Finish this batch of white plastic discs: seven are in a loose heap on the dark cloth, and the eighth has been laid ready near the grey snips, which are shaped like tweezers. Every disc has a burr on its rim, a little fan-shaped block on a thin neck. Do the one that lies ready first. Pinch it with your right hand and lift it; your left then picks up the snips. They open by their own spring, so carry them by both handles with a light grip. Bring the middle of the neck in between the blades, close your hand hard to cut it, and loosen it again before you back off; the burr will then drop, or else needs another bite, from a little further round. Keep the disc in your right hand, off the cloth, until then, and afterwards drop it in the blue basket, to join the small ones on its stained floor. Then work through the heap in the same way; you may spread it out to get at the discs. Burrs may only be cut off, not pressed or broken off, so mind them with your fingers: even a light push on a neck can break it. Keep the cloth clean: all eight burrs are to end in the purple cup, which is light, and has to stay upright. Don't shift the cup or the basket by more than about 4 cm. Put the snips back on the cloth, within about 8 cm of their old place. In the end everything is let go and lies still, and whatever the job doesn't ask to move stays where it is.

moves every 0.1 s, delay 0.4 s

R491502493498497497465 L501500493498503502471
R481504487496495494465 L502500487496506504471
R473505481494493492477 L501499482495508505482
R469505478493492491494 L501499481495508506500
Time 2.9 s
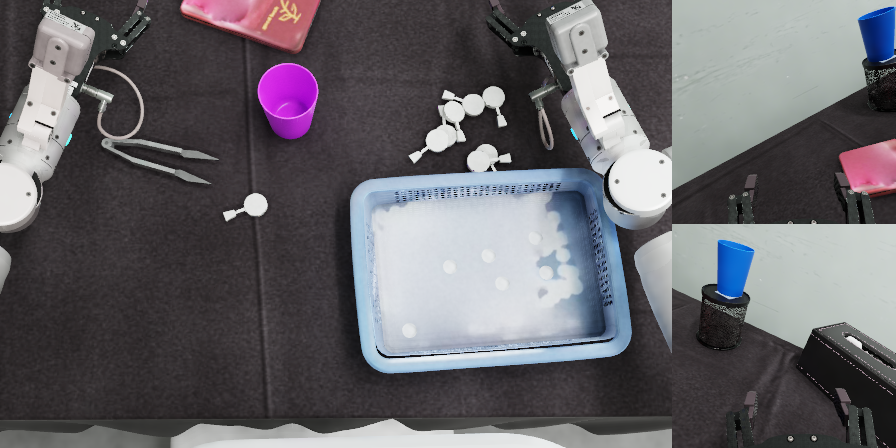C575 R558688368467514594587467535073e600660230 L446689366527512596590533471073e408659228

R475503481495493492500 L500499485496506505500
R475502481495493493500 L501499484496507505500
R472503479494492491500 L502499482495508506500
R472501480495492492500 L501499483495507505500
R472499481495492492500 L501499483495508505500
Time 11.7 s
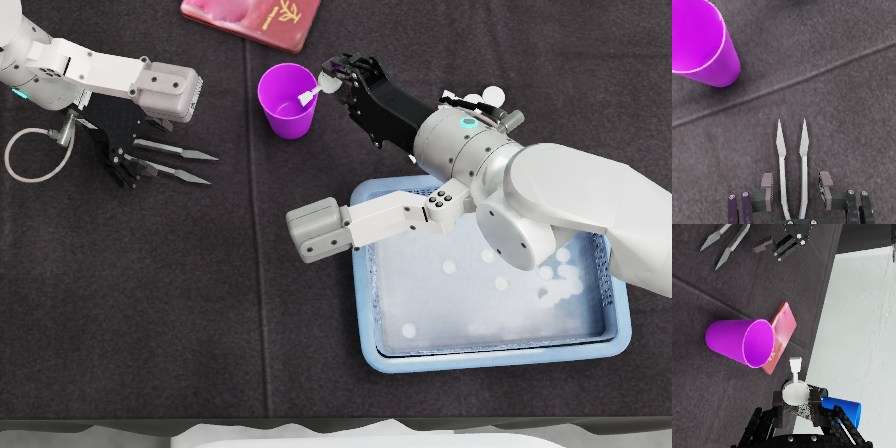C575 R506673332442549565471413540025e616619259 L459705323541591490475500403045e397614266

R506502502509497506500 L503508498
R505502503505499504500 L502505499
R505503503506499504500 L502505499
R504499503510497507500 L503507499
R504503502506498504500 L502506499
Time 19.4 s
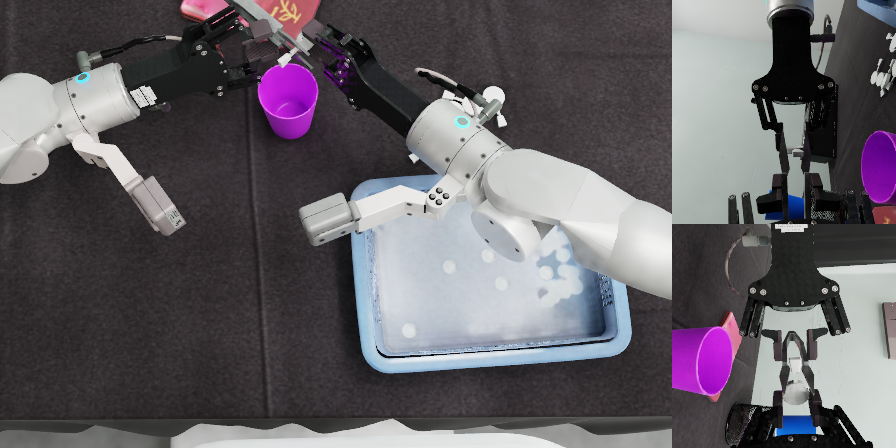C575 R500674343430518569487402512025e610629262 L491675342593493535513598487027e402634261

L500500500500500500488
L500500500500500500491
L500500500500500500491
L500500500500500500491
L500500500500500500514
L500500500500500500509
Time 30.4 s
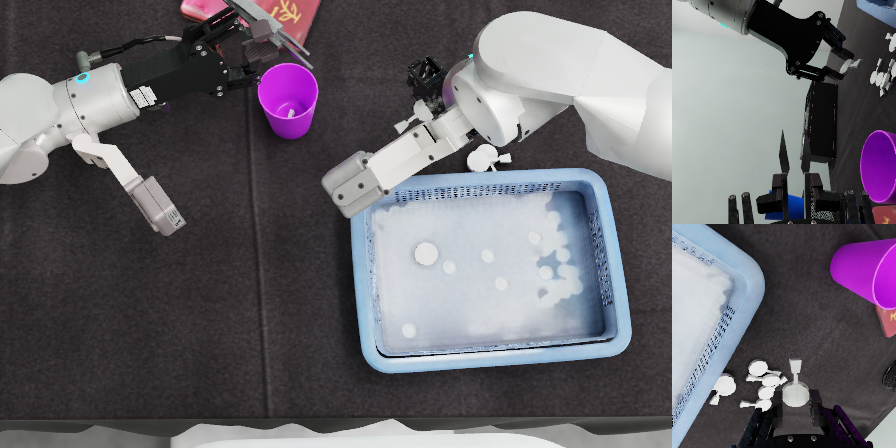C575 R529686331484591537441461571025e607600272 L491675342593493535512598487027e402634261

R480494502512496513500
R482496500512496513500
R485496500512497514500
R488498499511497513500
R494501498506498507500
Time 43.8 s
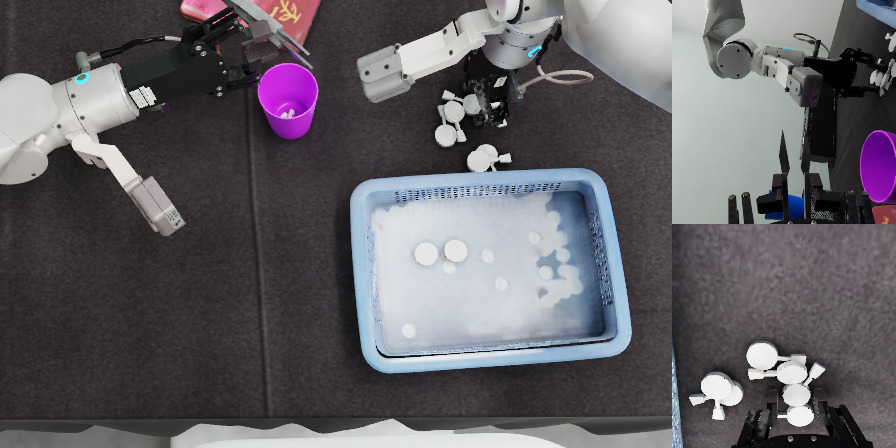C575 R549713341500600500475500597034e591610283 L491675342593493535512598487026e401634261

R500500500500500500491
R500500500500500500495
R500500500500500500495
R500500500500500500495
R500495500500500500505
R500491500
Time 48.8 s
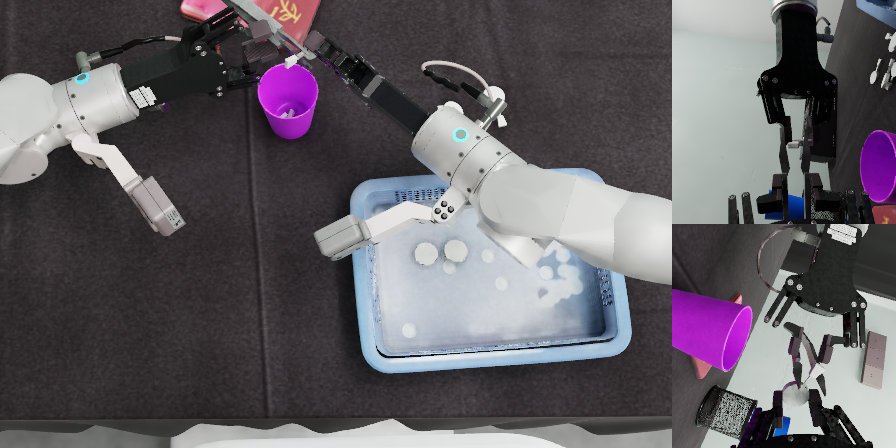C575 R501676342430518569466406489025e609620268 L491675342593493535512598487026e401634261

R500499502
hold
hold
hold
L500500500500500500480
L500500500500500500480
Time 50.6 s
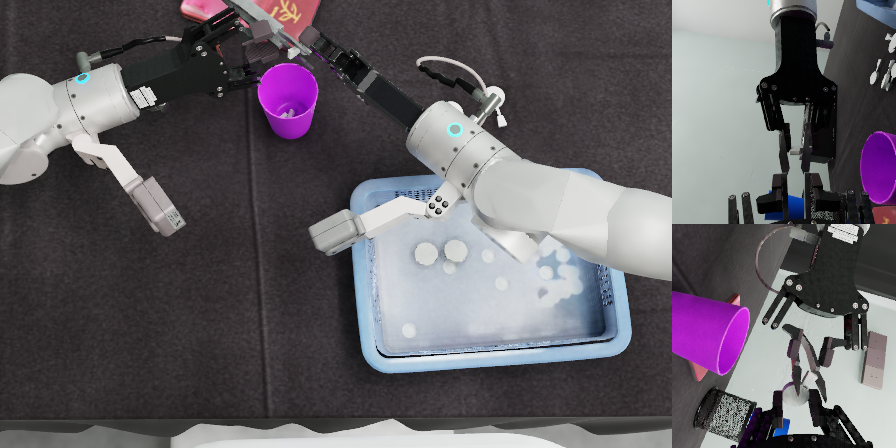C575 R501676343430518569466406489025e608620269 L491675342593493535512598487027e401634261

hold
hold
hold
hold
hold
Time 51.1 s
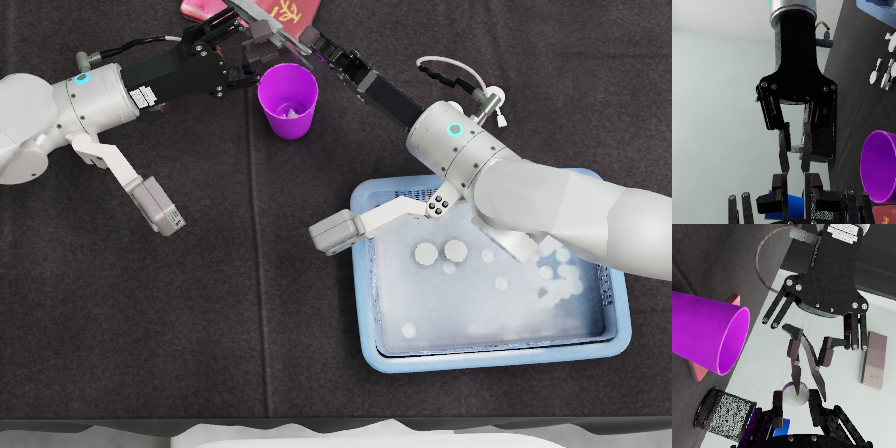C575 R501676343430518569466406490025e608620269 L491675342593493535512598487027e401634261

R510497490
R519495481
R526497477497498494500
R526499475494494487500
R517495487497496491500
R517497489497496492500
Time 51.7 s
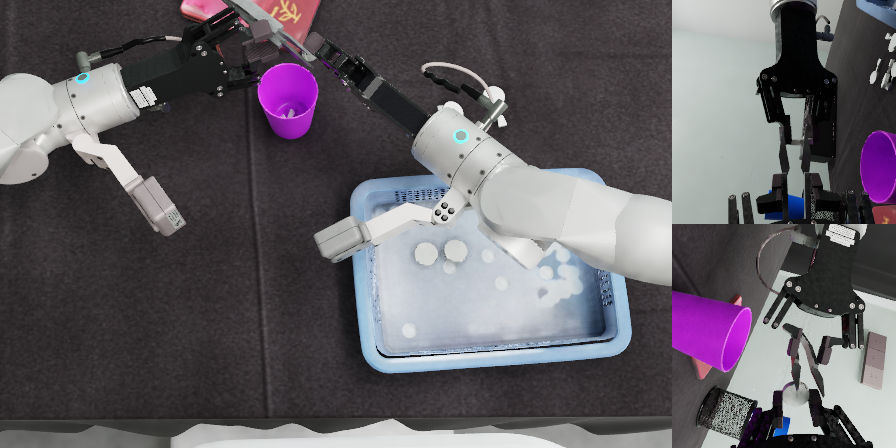C575 R504675339430518569466406490025e611618266 L491675342593493535512598487027e401634261

R521507480494494487500
R517503488497497491500
R516502488498496492500
R521510480495493487500
R517506487496496491500
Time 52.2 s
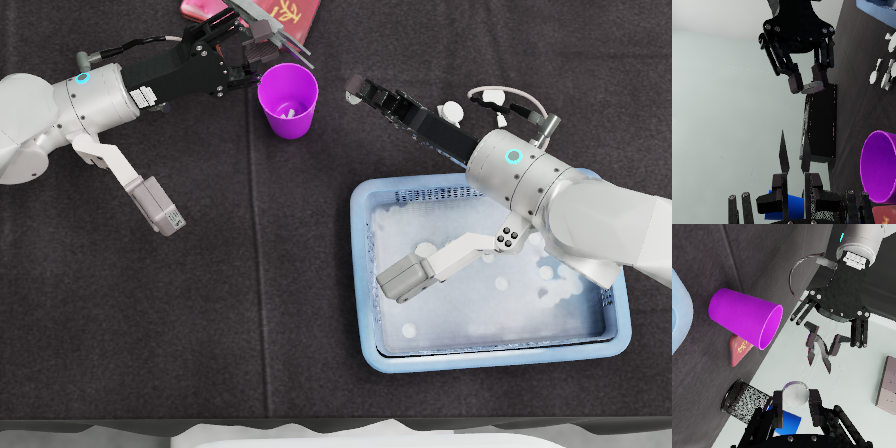C575 R515678328429540558448415495025e620609257 L491675342593493535512598487027e401634261

R516504488497496491500
R521510480495494487500
R517505487497496491500e507499484
R516504488497496492500e506500485
R521510481494494488500
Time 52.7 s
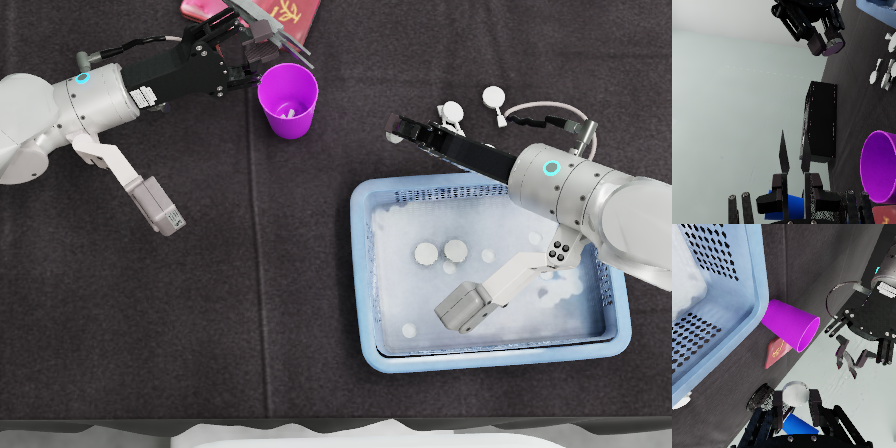C575 R524682320433556549434425495025e625603249 L491675342593493535512598487027e401634261

R516506487496496491500
R515506488497496491500
R520513481495493486500
R520518481494492484500
R518519484493493485500
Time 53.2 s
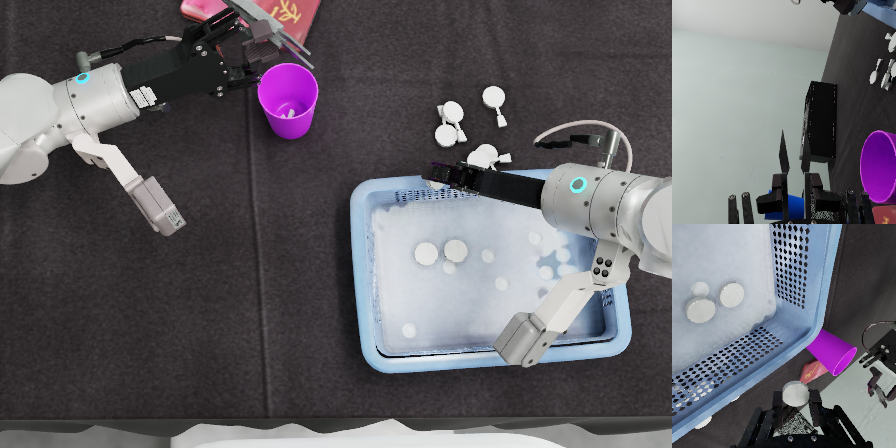C575 R534687312442572538421439495025e628601243 L491675342593493535512598487027e401634261

R516521485493492485500
R515523487494492485500e493503517
R513522488494493486500e492505518
R511521488494494487500
R505510493496495491514
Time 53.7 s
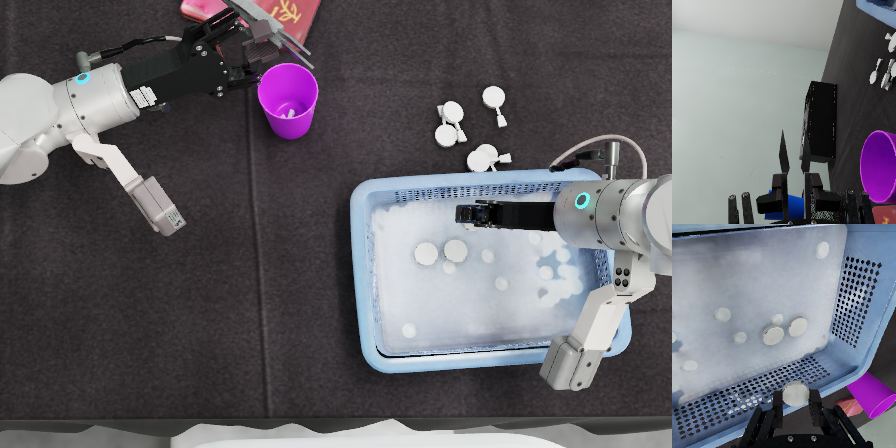C575 R544697302460589522408462489025e627600245 L491675342593493535512598487027e401634261

R500502497497497496509
R500493502496496493505
R501486505495494488500
R499467518496492486500
R500452526495491485500
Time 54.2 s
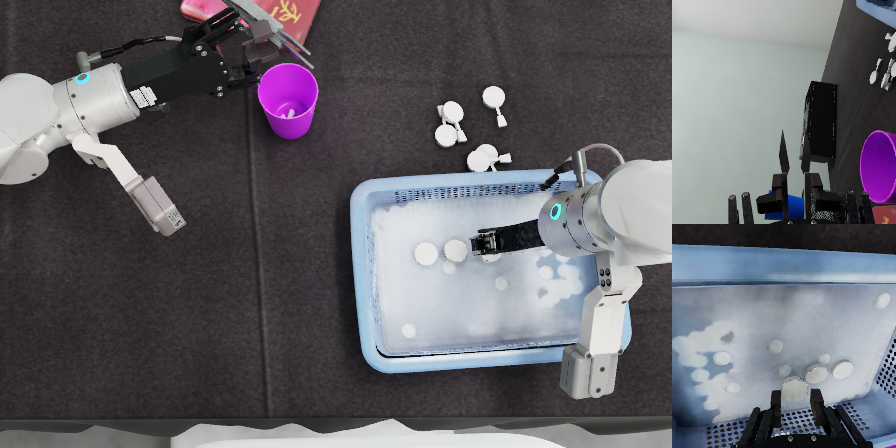C575 R549705297477597511404479483034e622599255 L491675342593493535512598487027e401634261

R499466524499494491500
R498487514502498498500e496498505
R500499502e502505499
hold
hold
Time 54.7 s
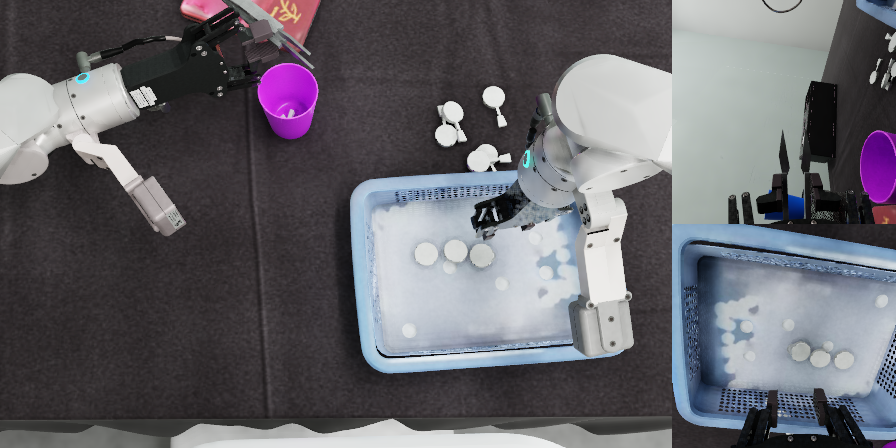C575 R550691303498600501404499473034e614592265 L491675342593493535512598487027e401634261

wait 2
R500502511
R502504522
R504505531
R504506535
R503505528
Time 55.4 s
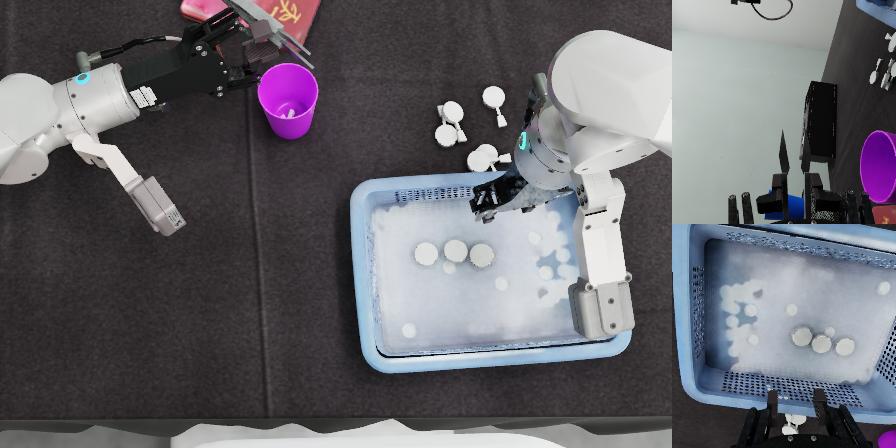C575 R550691305498600500404498473034e612592267 L491675342593493535512598487027e401634261

R503504528500500499500
R503504532
R503503533
R503507532
R503510531
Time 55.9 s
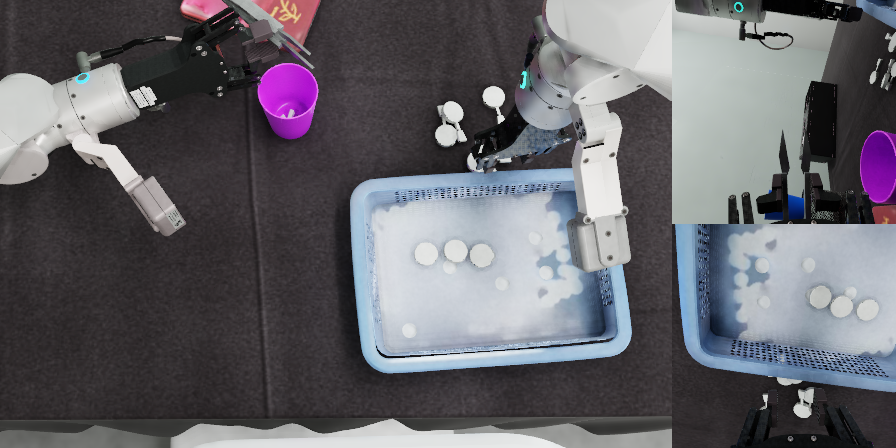C575 R552693320498600500404498473034e607594272 L491675342593493535512598487027e401634261

R502511526500500499500
R501507515
R500508510
R501510511
R500511510e486501508
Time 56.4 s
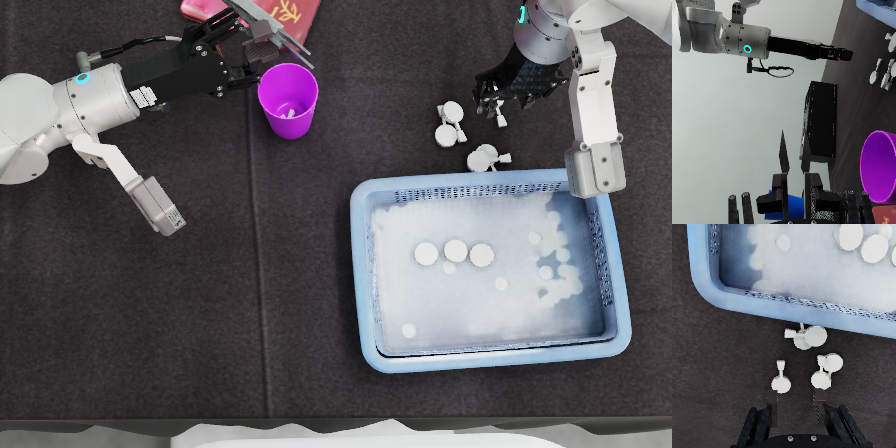C575 R553697336499600501404499473034e599598279 L491675342593493535512598487027e401634261

R500509508e487498507
R503506508
R502505507
R501506505
R501506505
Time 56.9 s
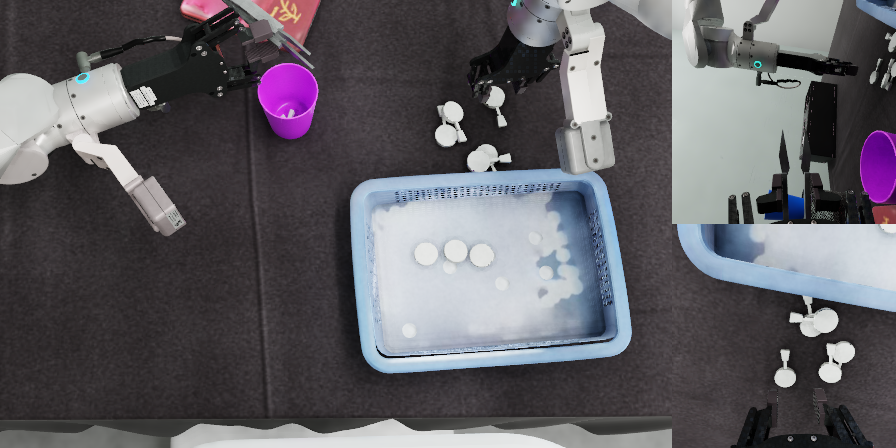C575 R553701341499600500404499473034e594600282 L491675342593493535512598487027e401634261

R500505505e489496505
R500504503e489493505
R502500503
R502499502
hold
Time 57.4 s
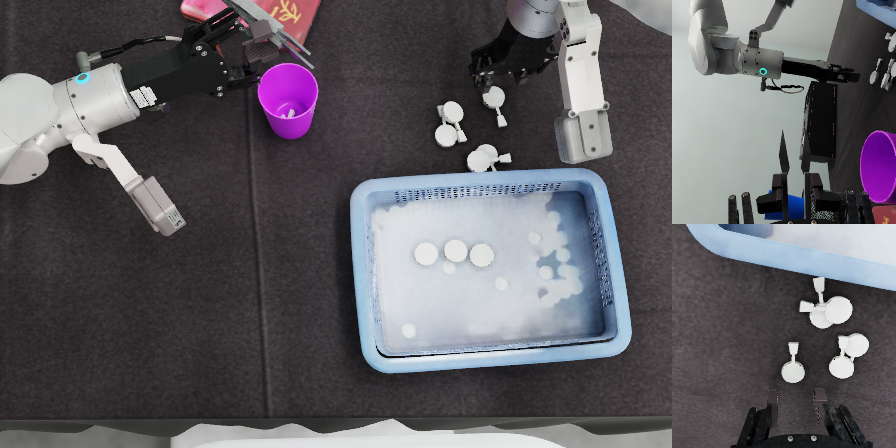C575 R553704344498600500404498473034e590601283 L491675342593493535512598487027e401634261

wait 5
R500506500
R500511500500501499500
R500514498
R500513498
R501511498499501500500
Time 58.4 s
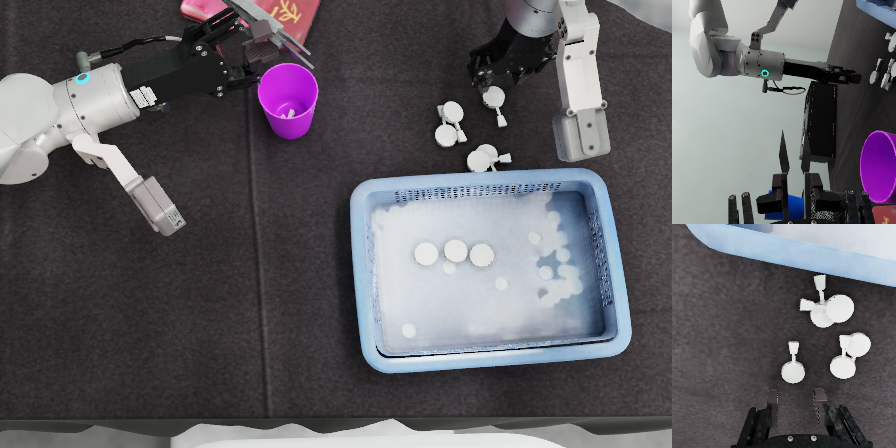C575 R554704345500600501404500473034e588600284 L491675342593493535512598487027e401634261

R500508499
R500508499
R500508498
R500509498e496501502
R500507499e496500502
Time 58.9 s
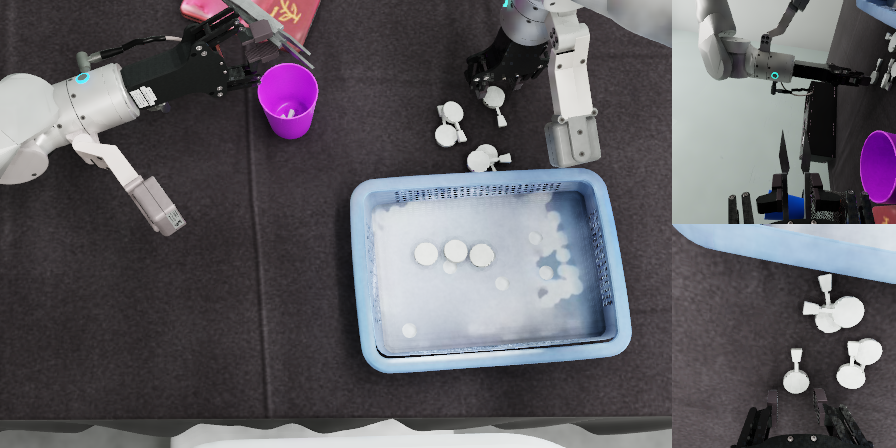C575 R554709345500600501403501474034e587602285 L491675342593493535512598487027e401634261

R500503499
hold
hold
hold
R500500500500500500485
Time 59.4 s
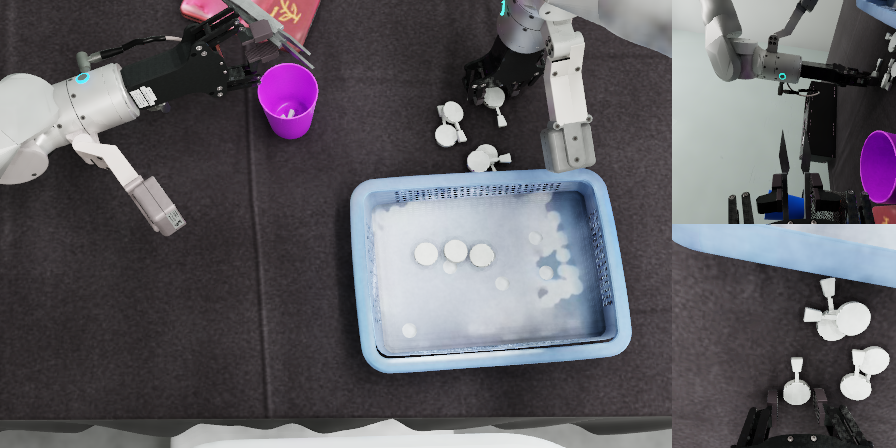C575 R554712345500600500403500474034e585603286 L491675342593493535512598487027e401634261

R500500500500500500485
R500500500500500500491
R500500500500500500495
R500500500500500500495
R500500500500500500495
R500496500500500500505
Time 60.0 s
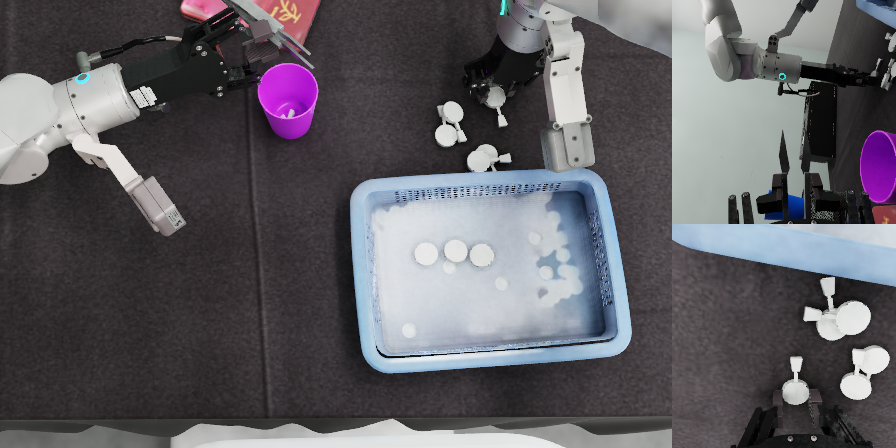C575 R554712345500600500403500474025e586603285 L491675342593493535512598487027e401634261

R500491500
R496476500502505507500
R493463499504509514500
R489457500506510516500
R485458499505510516500
R479460497505509516500
R478461498506510516500
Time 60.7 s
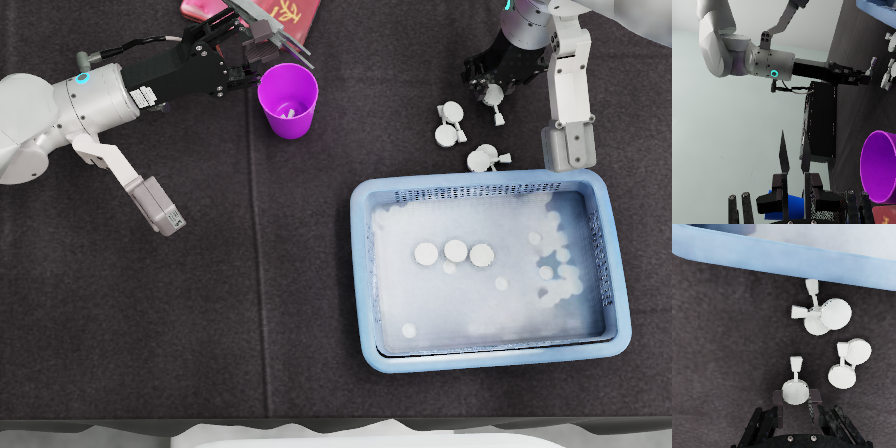C575 R551704344491600502402491481025e591599283 L491675342593493535512598487027e401634261

R474466496505510517500
R473470496505509516500
R469477494505509516500
R466482493505509516500
R479491494502505510500
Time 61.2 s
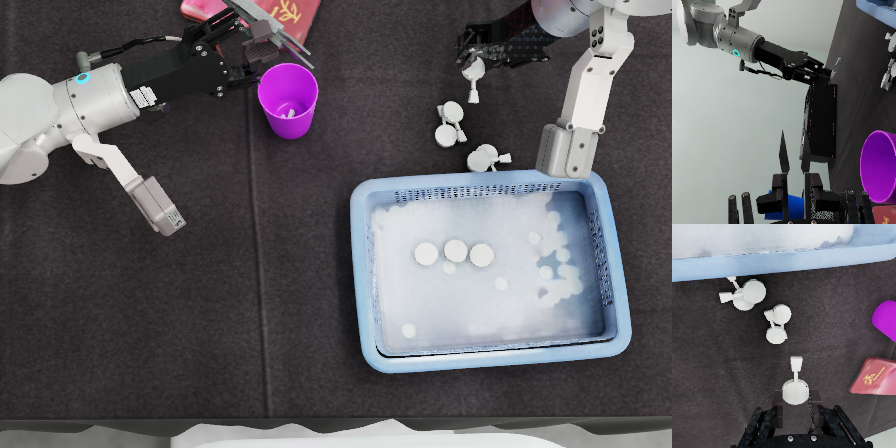C575 R541686342464592515407464497025e606593273 L491675342593493535512598487027e401634261

R480495494502505510500
R474494496504509514500
R472495491504509516500
R476496492504509516500
R480497494504509516500e510521488
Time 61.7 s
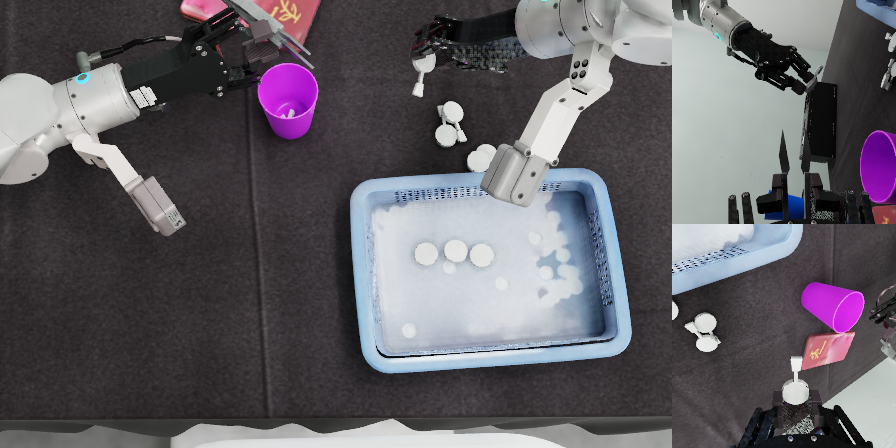C575 R527678340447580528418443506025e613595266 L491675342593493535512598487027e401634261

R483497494504509516500e508522489
R486499494504509517500
R488499494504509516500
R494502496501505509500
R494501496502505509500
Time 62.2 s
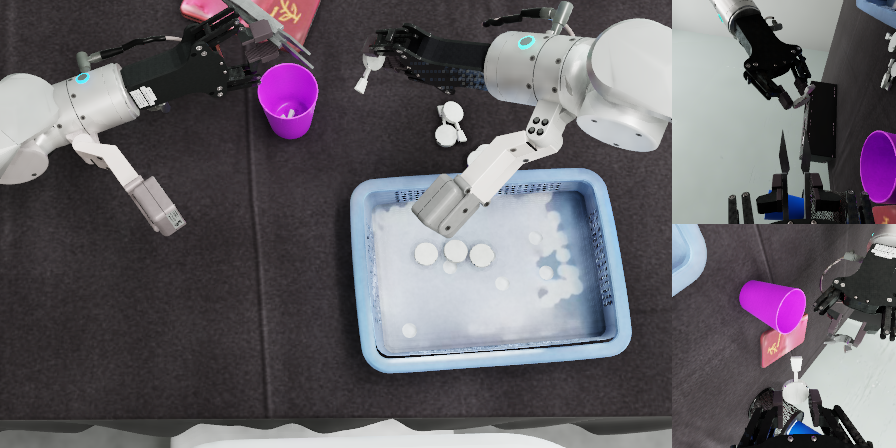C575 R515674338432558545440421513025e617602262 L491675342593493535512598487027e401634261

R493497500504508512500
R494501496501505509500
R494501497502505510500
R494497499504508514500
R495502496501505510500
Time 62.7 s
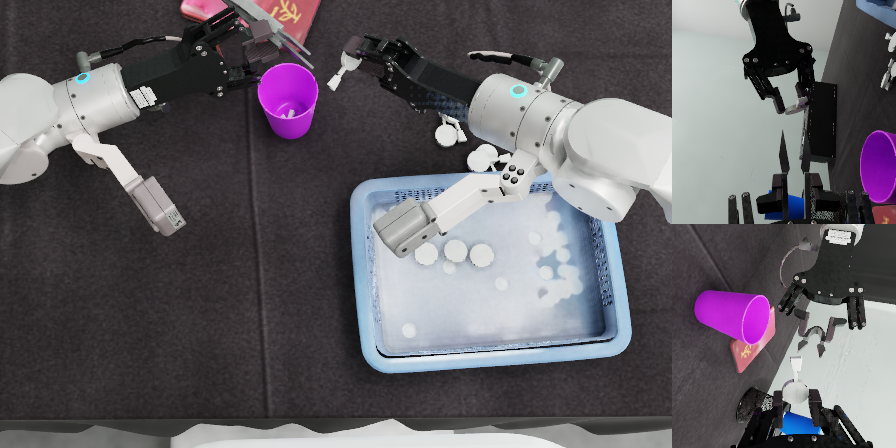C575 R511673337428539557462409514025e618610260 L491675342593493535512598487027e401634261

R495503496501505509500
R495498500504507511500
R496502498502504507500
R498503498
hold
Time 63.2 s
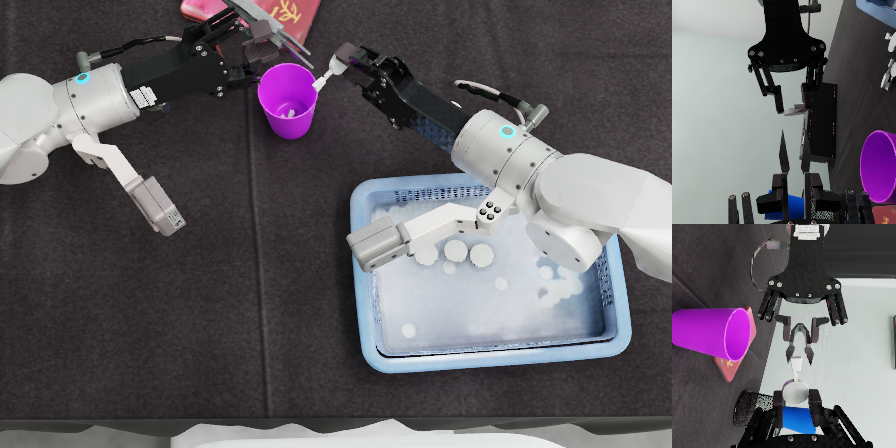C575 R508672336429523566481403513025e617616260 L491675342593493535512598487027e401634261

R500499501
R500499501
R501499501
R501499501
hold
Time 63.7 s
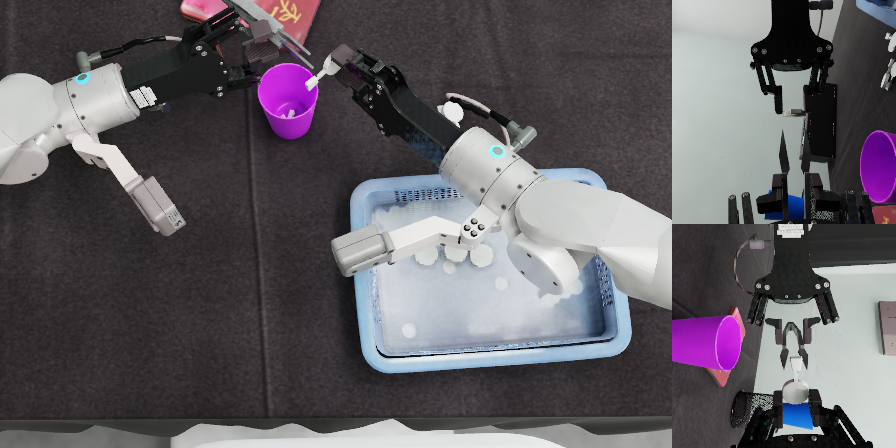C575 R507672336430517569487402512025e615620260 L491675342593493535512598487027e401634261

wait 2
R499502505
R497503509
R492503510
R490502508
R490501506
R492502505
R494502504
R494502504
R494502505
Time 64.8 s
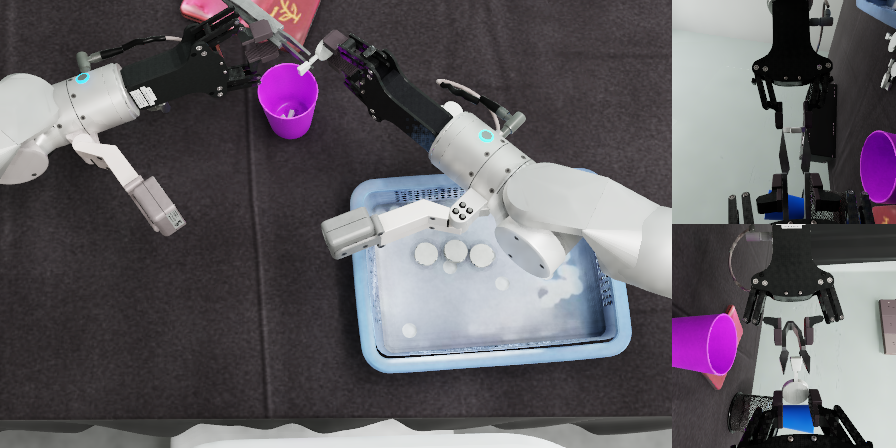C575 R505674340430517569487401512025e613621263 L491675342593493535512598487027e401634261

R494501504
R496501501
R498500500
hold
hold
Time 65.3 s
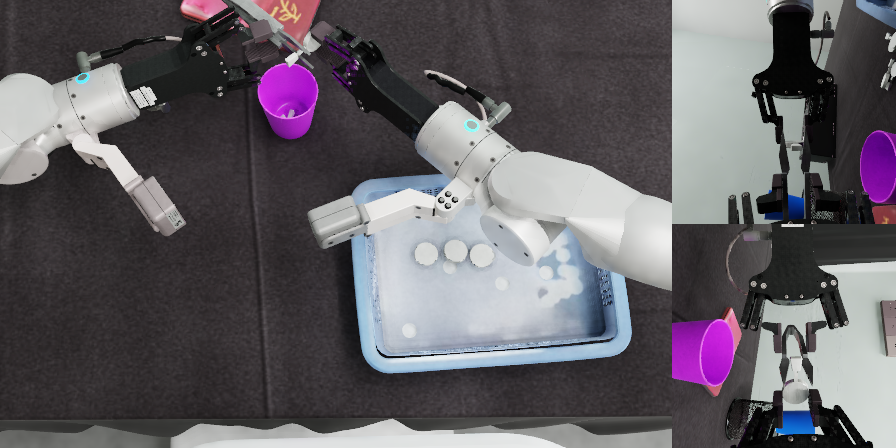C575 R502674343430517569487401512025e610622265 L491675342593493535512598487027e401634261

L500499500500500500480
L500500500500500500480
L500500500500500500488
L499499500500500499491
L499499500500500499491
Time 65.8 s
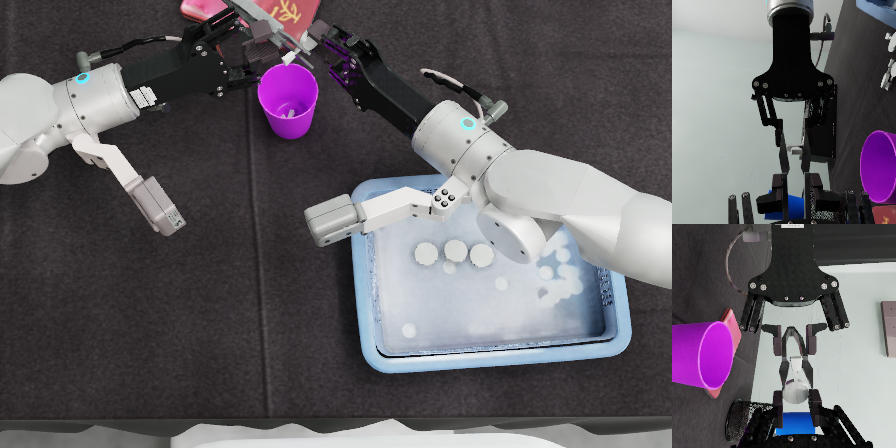C575 R502674343430517569487401512025e610623266 L491675342593493535512598487019e401634261

L500500500500500500491
L500500500500500500514
L500500500500500500509
L500500500500500500505
hold
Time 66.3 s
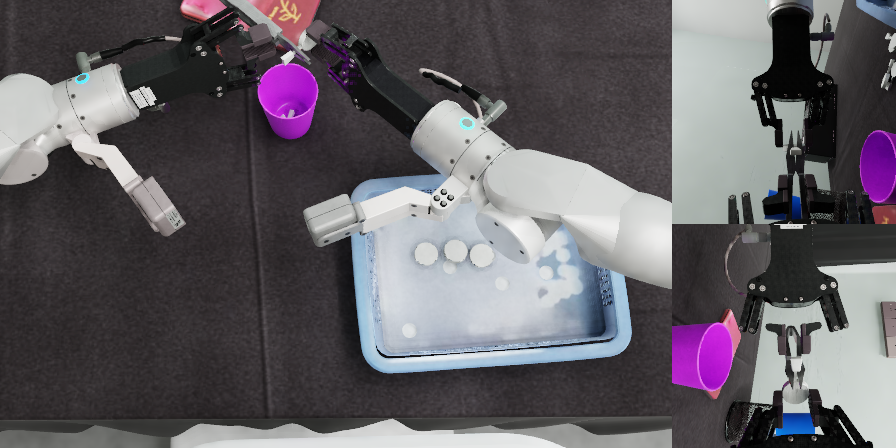C575 R501674343430517569487401512025e610623266 L491675342593493535512598487016e401634261

hold
hold
hold
hold
hold
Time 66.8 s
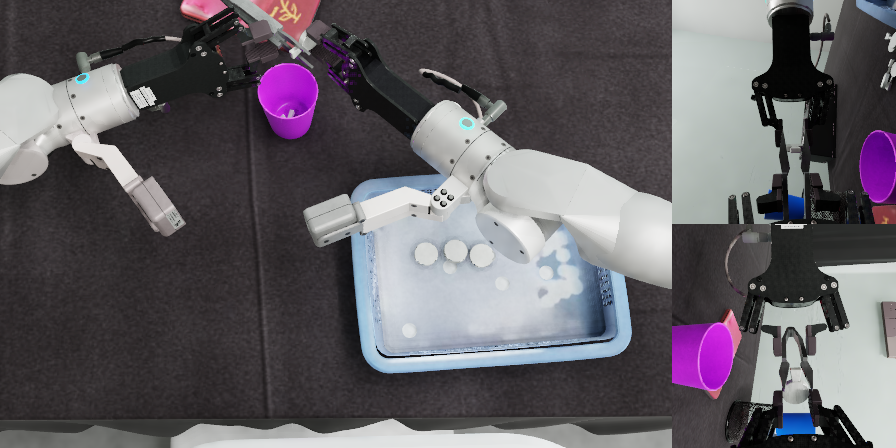C575 R501674343430517569487402512025e610623266 L491675342593493535512598487026e401634261

hold
hold
hold
hold
R510498491
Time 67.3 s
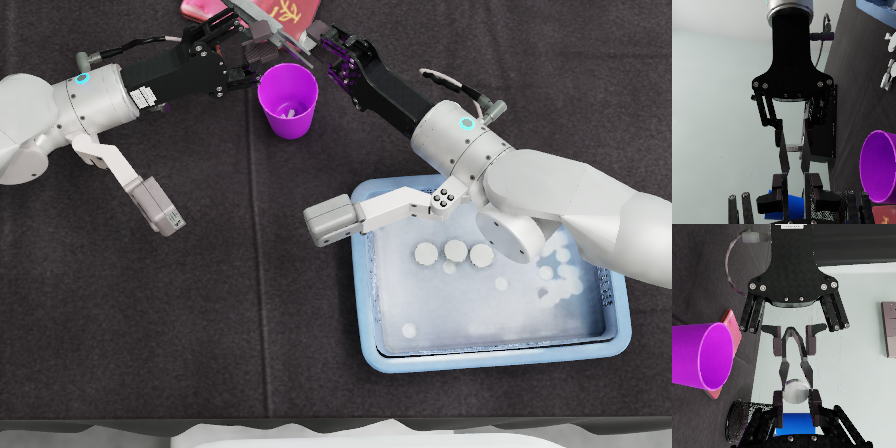C575 R501674343430517569487402512025e610622265 L491675342593493535512598487026e401634261

R519496481
R522499474499495493500
R521503472498491487500
R522505473498490486500
R520509472498489486500
R512506484499494491500
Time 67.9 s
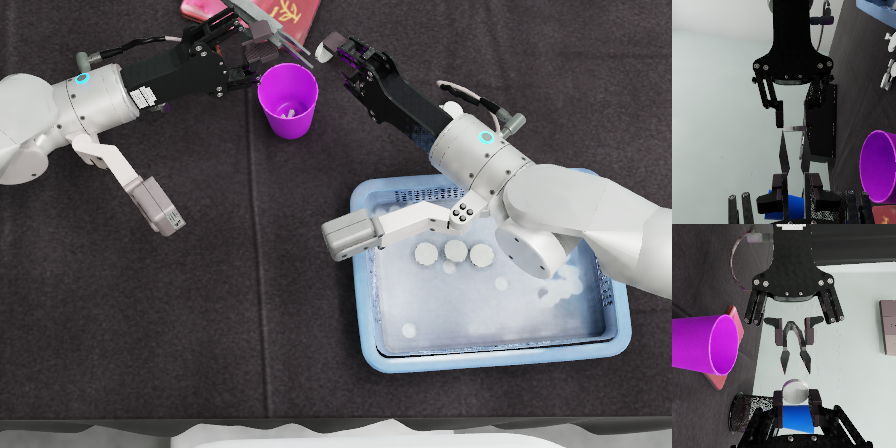C575 R507675336428521567483402512025e615619261 L491675342593493535512598487026e401634261

R511506485499494491500
R513512475499490487500
R511508484499494492500
R510507484499494492500
R513513475498491487500
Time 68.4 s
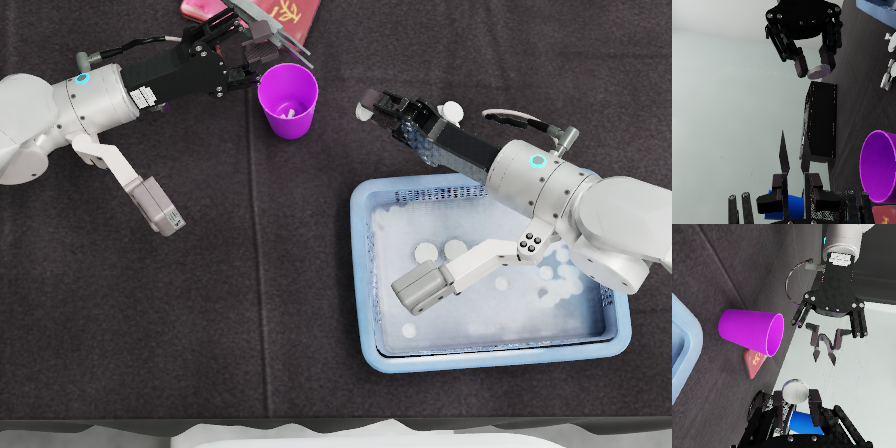C575 R516679324425539554460409510025e623610252 L491675342593493535512598487026e401634261

R510508483499494491500
R510507483499494492500
R513513475498490488500
R510509483499494491500
R510508485499494491500e503501490
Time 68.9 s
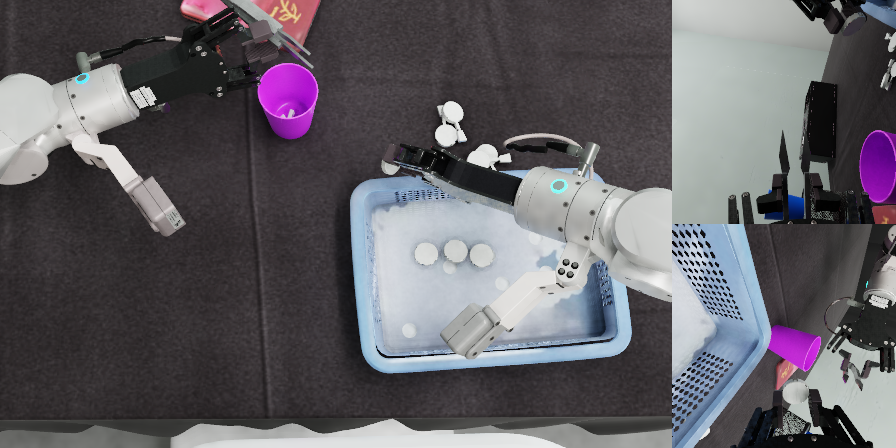C575 R522685314428554543442418506025e626606246 L491675342593493535512598487026e401634261

R513514476498490487500e503501489
R514518475498489486500
R512518477498489486500
R512519479498489485500
R510520480498489485500
